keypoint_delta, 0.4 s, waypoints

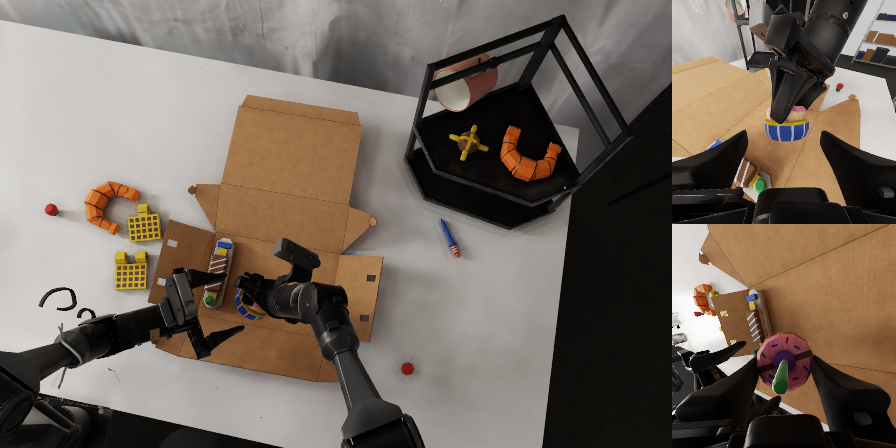R -135 1182 203, -52 84 17, 79 54 -28, 66. L -195 1175 190, 84 44 31, 35 -3 -93, 97. Camera 1272, 0 96 28, 100 0 0

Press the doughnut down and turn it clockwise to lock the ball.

R522480516554539518564486575 L448432528474518626393486558
